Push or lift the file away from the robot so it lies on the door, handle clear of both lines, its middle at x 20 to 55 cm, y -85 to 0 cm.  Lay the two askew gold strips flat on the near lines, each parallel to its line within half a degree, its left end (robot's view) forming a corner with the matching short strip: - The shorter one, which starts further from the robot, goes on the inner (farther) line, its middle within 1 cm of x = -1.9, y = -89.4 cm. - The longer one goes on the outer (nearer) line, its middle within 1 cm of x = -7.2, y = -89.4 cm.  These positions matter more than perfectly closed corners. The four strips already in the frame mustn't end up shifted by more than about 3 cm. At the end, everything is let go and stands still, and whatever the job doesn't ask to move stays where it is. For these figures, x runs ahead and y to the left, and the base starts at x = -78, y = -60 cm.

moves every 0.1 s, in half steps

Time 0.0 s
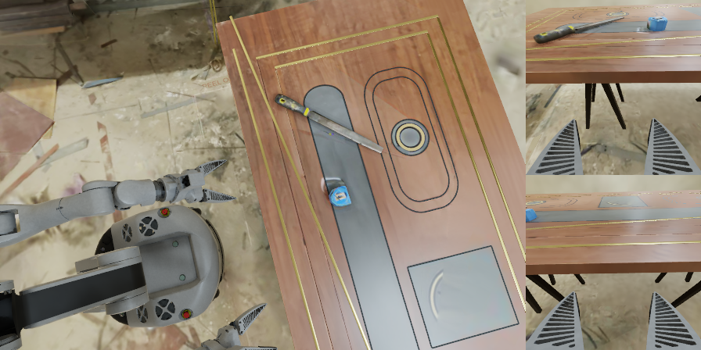C581 R505754180576562519522502403119e358699156 L473760293573566520526501403119e329700267 E500530

R486516497499500504500 L498486500500504500500 E498504
R473532493498500508500 L497474497500510500500
R455550489497500514500 L495464495500514502500
R450556487496500516500 L494460492500516502500
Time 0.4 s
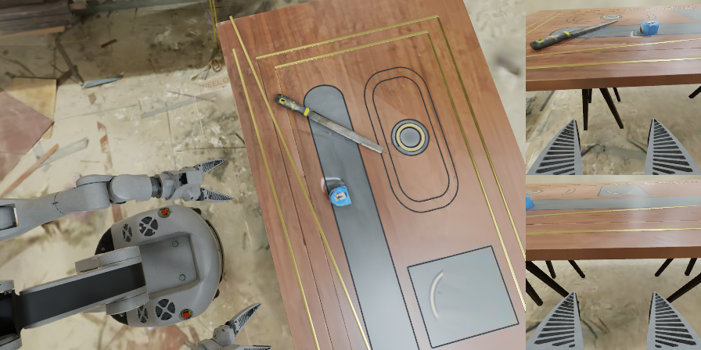C581 R501759179573566518522502403119e356700155 L472756293573566516520501402119e329699270 E500530

R450554485496498516500 L496456493501516502500
R450554485496498516500 L497458489501516502500
R448554485496500516500 L500456484500516502500
R448552487497500514500 L500458485500516500500
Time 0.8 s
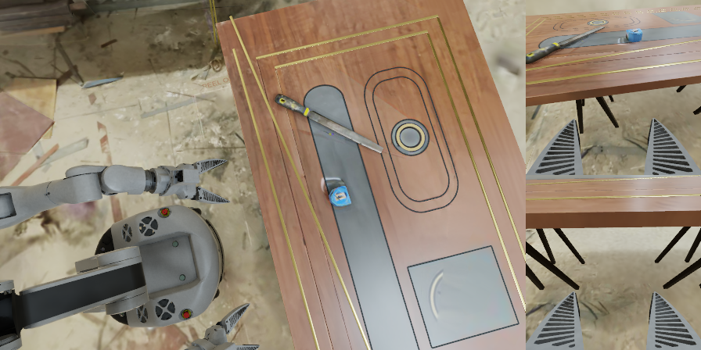C581 R490771176565574517523502403119e354701154 L472747290574567506507501400119e329696279 E500530

R446554484497500514500 L502460482500516500500
R445554482496500516500 L504462476501516502500
R447552483496500516500 L506462477501516502500
R447552483496498516500 L506464475500516502460
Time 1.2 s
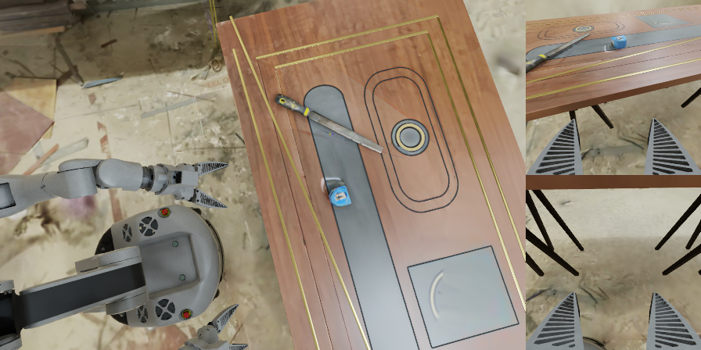C581 R480781173558580515523502403119e351701153 L472740285573568498496501400109e332692285 E500530

R443554482496498516500 L507468471500516502460
R445550482496500516500 L510470469500516500467
R442550484496500516500 L510472467500516500490
R441550481496500516500 L511476464501516502495
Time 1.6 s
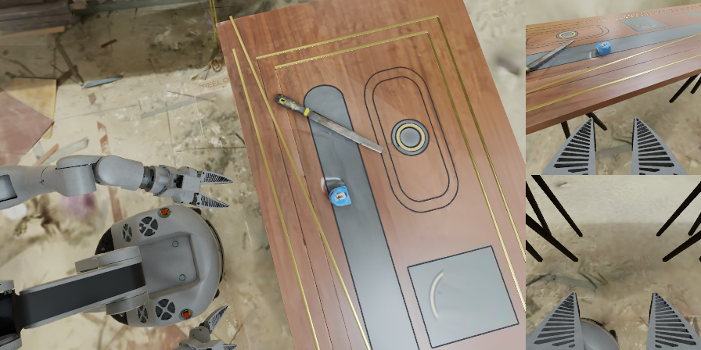C581 R470790169549586513523501403119e350701152 L474734278572568489484501401065e335688290 E500530

R443548482496500516500 L511478466501514502500
R443546482496498516500 L512482468500514502500
R441548479496498516500 L513486464500516502500
R441546481497500514500 L515488467500516502500
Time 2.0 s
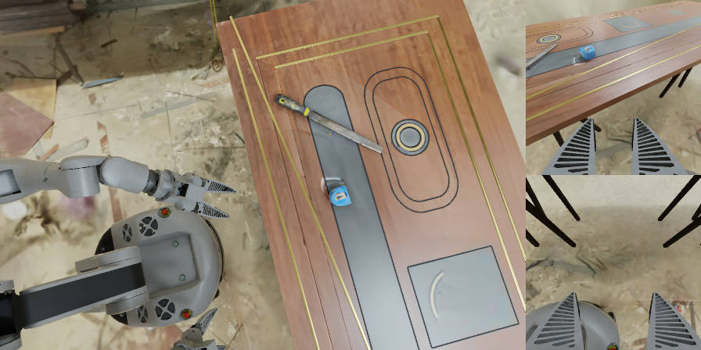C581 R459799165541591510524500403119e348702150 L477732270569570481473501404065e340684294 E500530

R438546483496500516500 L517486465500516500500
R437548480496498516500 L519486464500516500500
R441544481496498516500 L517488463500516500500
R442540484496500516500 L518488467500514500500
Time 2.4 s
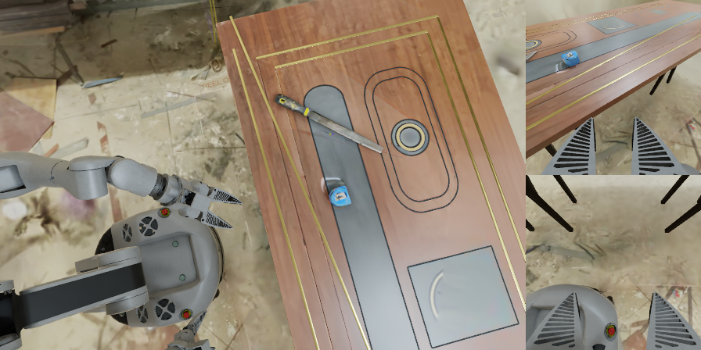C581 R448808161531595508524500403119e347702149 L480730262566570474463500407065e345679297 E500530

R448534487499500514500 L516492469500512500500
R456528487500498510500 L515492473500510500500e521474516
R462524488498498508500 L512494478500510500500e517474515
R469520492498500508500 L511492497502506499500
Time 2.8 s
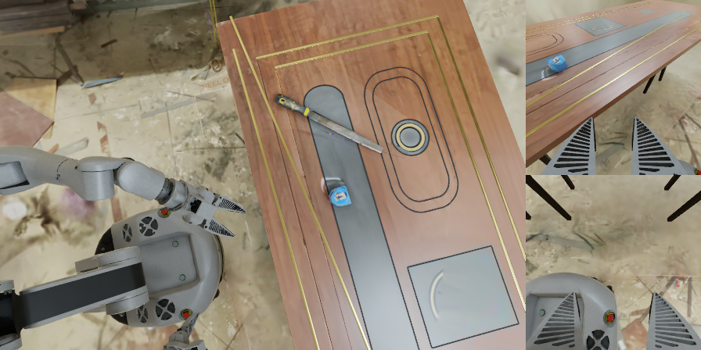C581 R441813158525597506524500403119e346702148 L482730257563571469456500410065e349675298 E500530

R474518498499500506500 L508494492
R480512497499500504500 L506498491500504500500
R482510498499500504500 L507498489
R484510496 L506498493500504500500
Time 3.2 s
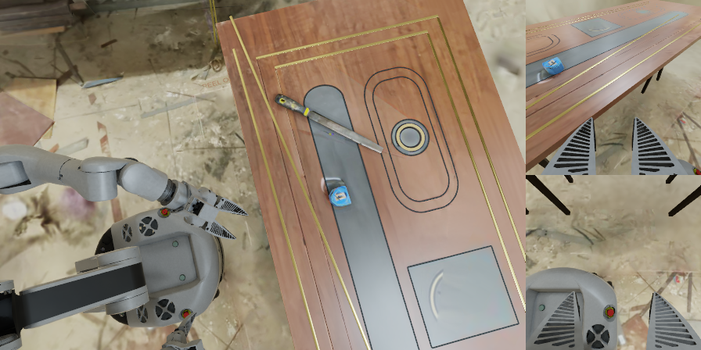C581 R438815157523597506524500403119e346702148 L483729255562571467454500411065e351674299 E500530

R484508496499500504500 L504498493
R486508497 L503498497
R486508497499500504500 L503498495500504500500
R488508497 L504500493e506486508
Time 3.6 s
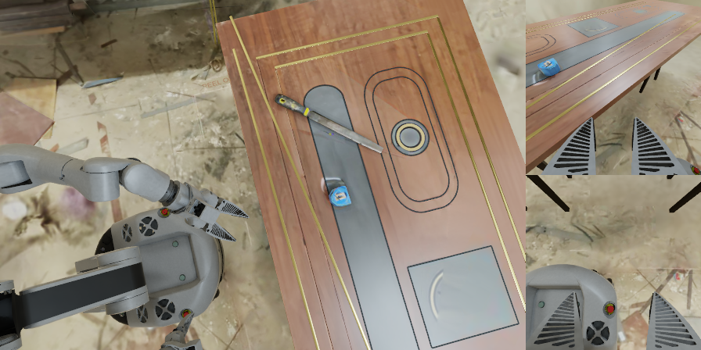C581 R436817157521598505524500403119e346702148 L483729253561571466452499412065e352673299 E500530

R490504498 L505498497
R496502499 L503496503
R496502501
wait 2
B503504500
B506508500
B510511500
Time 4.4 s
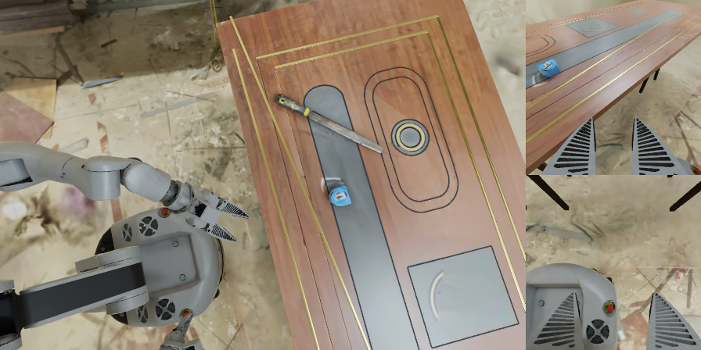C581 R435817157520598505524500403119e346702148 L484729254562571466452499412065e353672300 E500530

B512514500
B514516500
B514517500
B515517500
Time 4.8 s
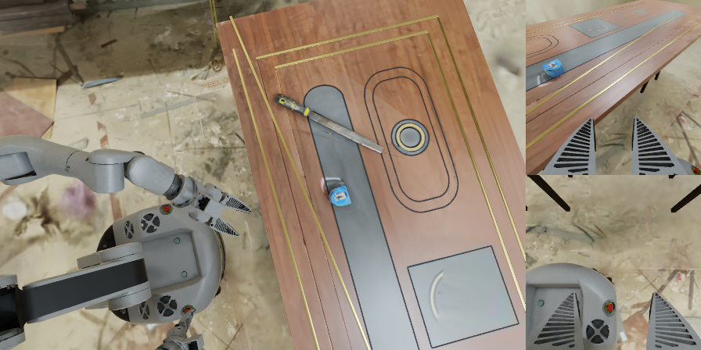C581 R437817161520598505524500403119e348702152 L486729258562571466452499412065e355672304 E500530

B515517500
B515517500
B515517500
B515517500
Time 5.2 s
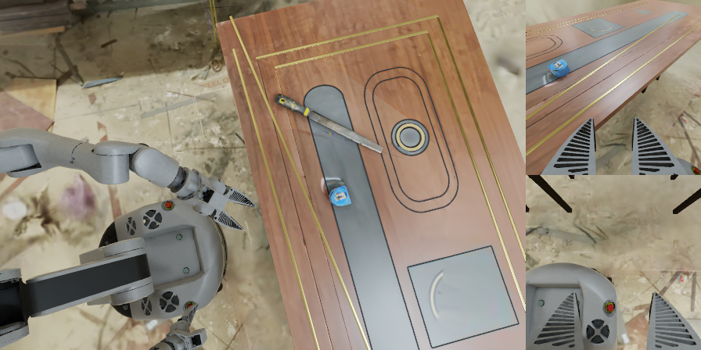C581 R440817165520598505524500403119e350702156 L488729262562571466452499412065e357672308 E500530

B514517500
B514517500
B514517500
B515517500
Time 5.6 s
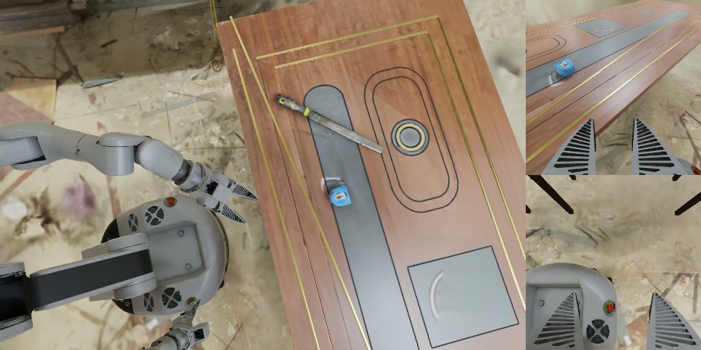C581 R442817169520598505524500403119e352702160 L490729266562571466452499412065e359672312 E500530

B515517500
B515517500
B515517500
B515517500
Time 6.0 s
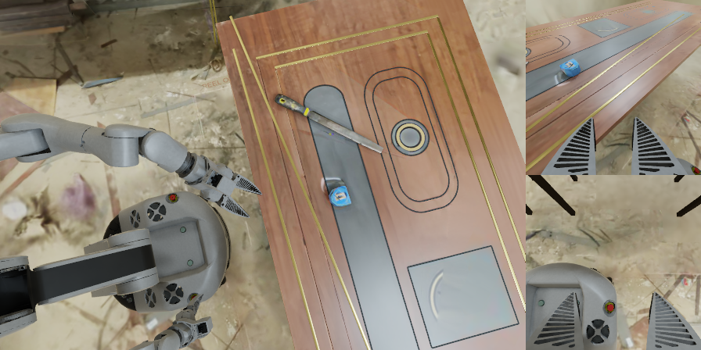C581 R444817174520598505524500403119e355702165 L493729271562571466452499412065e362672317 E500530

B515517500
B515517500
B514517500
B514517500
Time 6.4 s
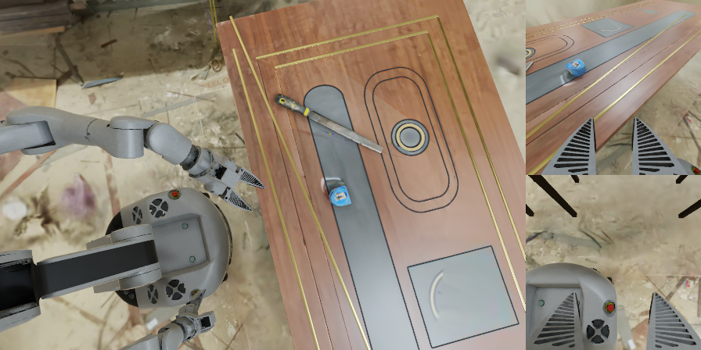C581 R447817179520598505524500403119e357702170 L495729276562571466452499412065e364672322 E500530

B514517500
B515517500
B515517500
B515517500
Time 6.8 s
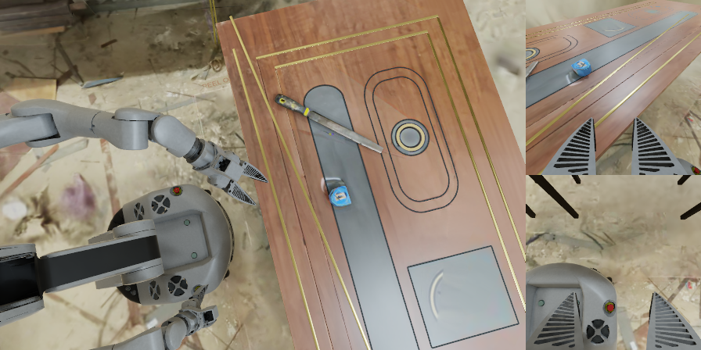C581 R448817183520598505524500403119e359702174 L497729280562571466452499412065e366672326 E500530

B515517500
B514517500
B514517500
B514517500
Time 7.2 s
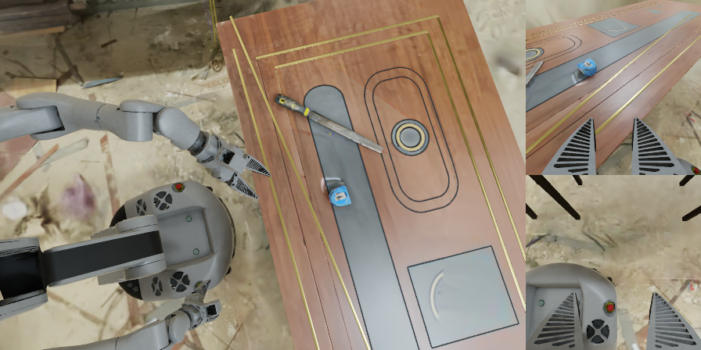C581 R451817187520598505524500403119e362702178 L500729284562571466452499412065e368672330 E500530

B515517500
B515517500
B515518500
B515518500
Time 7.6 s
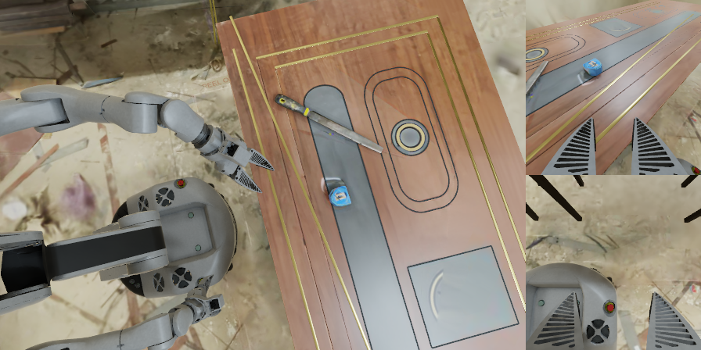C581 R453817192520598505524500403119e364702183 L502729289562571466452499412065e371672335 E500530

B515518500
B515517500
B515517500
B514517500
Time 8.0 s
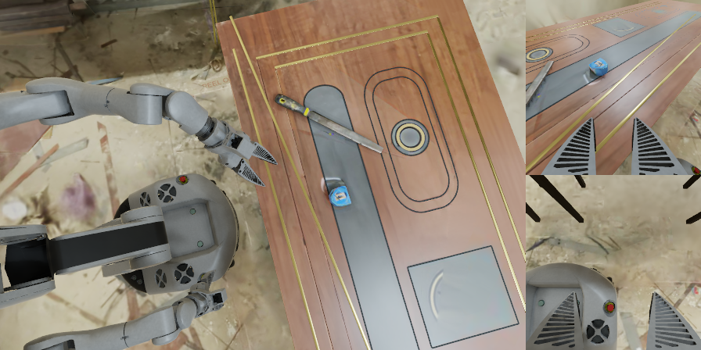C581 R456817197520598505524500403119e367702188 L505729294562571466452499412065e373672340 E500530

B514517500
B514517500
B515517500
B515517500
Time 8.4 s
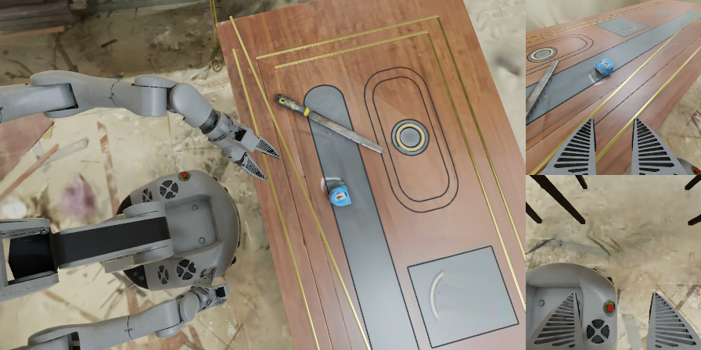C581 R458817201520598505524500403119e368702192 L507729298562571466452499412065e375672344 E500530

B515517500
B515517500
B515517500
B514517500
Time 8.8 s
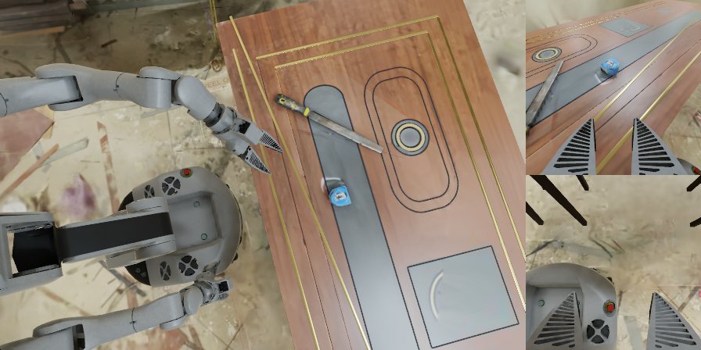C581 R460817206520598505524500403119e371702197 L509729303562571466452499412065e378672349 E500530

B514517500
B514517500
B515517500
B515517500
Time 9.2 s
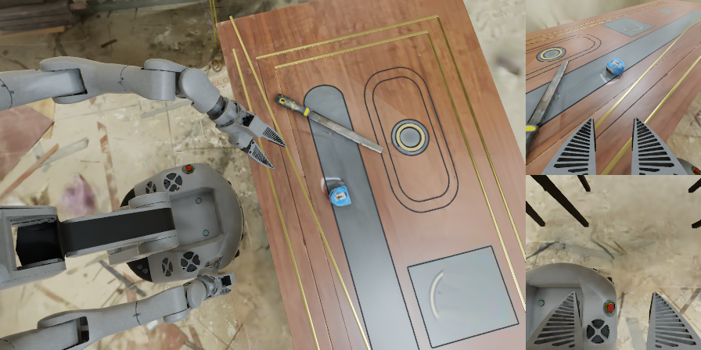C581 R462817209520598505524500403119e373702201 L511729306562571466452499412065e380672353 E500530

B515517500
B515517500
B515517500
B514517500
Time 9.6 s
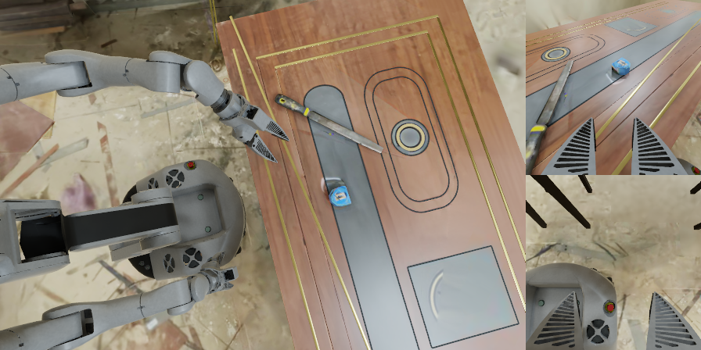C581 R465817215520598505524500403119e376702206 L514729312562571466452499412065e383672358 E500530

B514517500
B514517500
B515517500
B515517500
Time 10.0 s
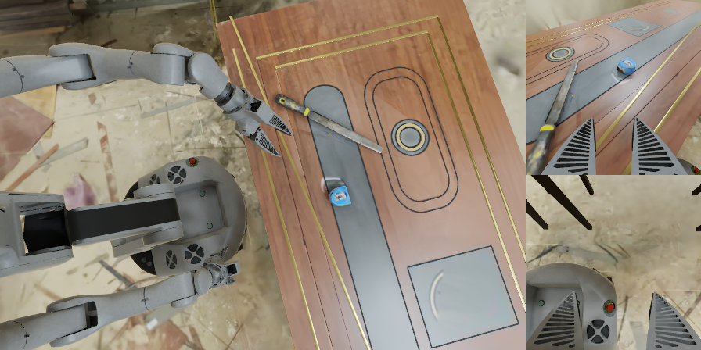C581 R467817219520598505524500403119e378702210 L516729316562571466452499412065e385672362 E500530

B515517500
B515517500
B515517500
B515517500
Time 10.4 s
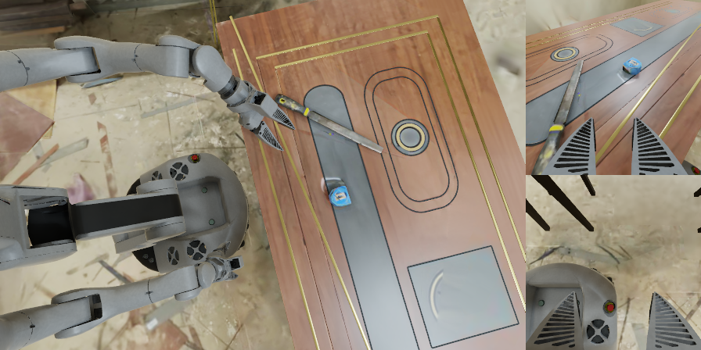C581 R470817223520598505524500403119e380702215 L518729320562571466452499412065e387672367 E500530

B514517500
B514517500
B514517500
B515517500
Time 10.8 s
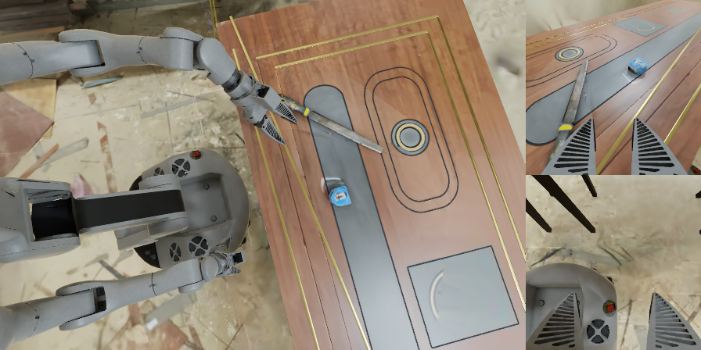C581 R472817228520598505524500403119e383702219 L521729325562571466452499412065e389672371 E500530

B515517500
B515517500
B515517500
B515517500
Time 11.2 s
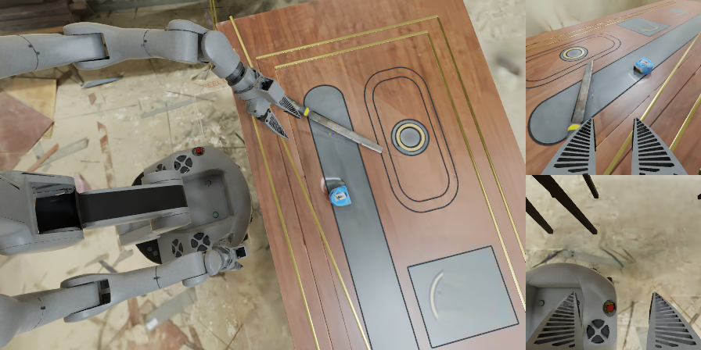C581 R474817232520598505524500403119e385702223 L523729329562571466452499412065e392672375 E500530

B515517500
B514517500
B514518500
B514518500
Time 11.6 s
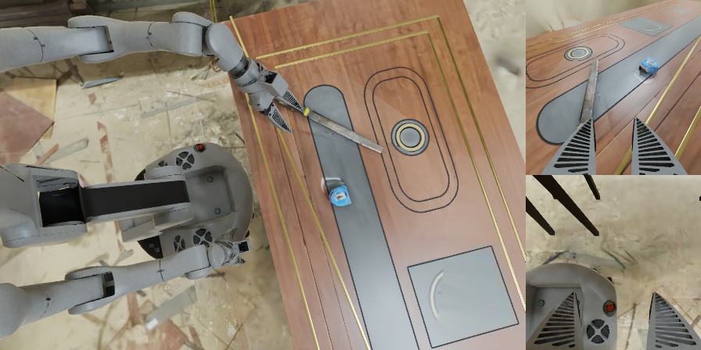C581 R476817237520598505524500403119e387702228 L525729334562571466452499412065e394672380 E500530

B515517500
B515517500
B515517500
B515517500
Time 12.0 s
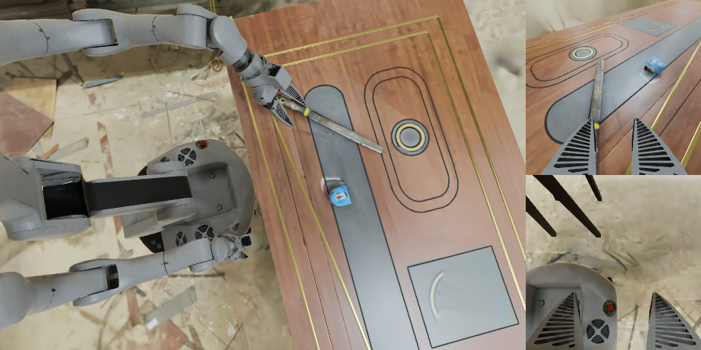C581 R479817241520598505524500403119e389702232 L527729338562571466452499412065e396672384 E500530

B515517500
B515517500
B515517500
B514517500
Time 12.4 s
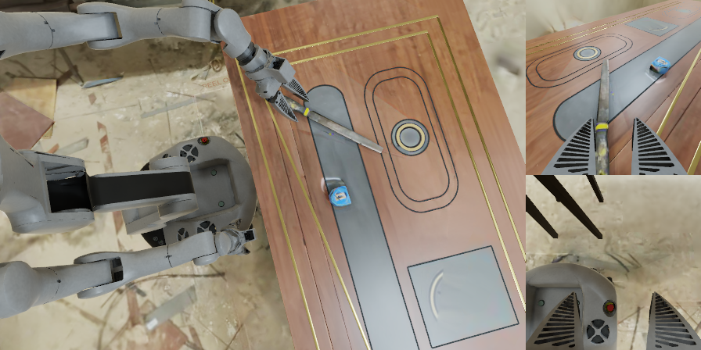C581 R481817245520598505524500403119e392702236 L530729342562571466452499412065e399672388 E500530

B514517500
B514517500
B511514500
B508510500
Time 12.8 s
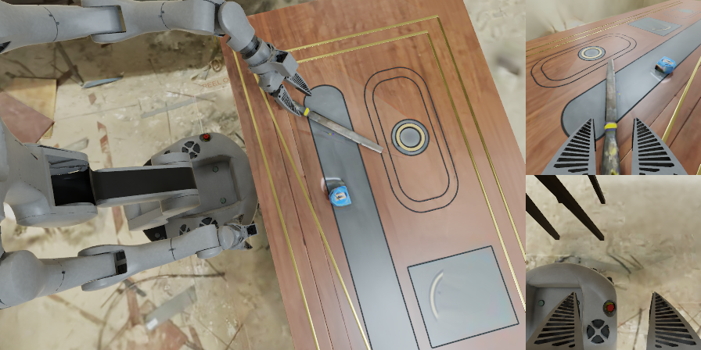C581 R483817250520598505524500403119e394702241 L532729347562571466452499412065e401672393 E500530

B505506500
hold
hold
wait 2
L495522505
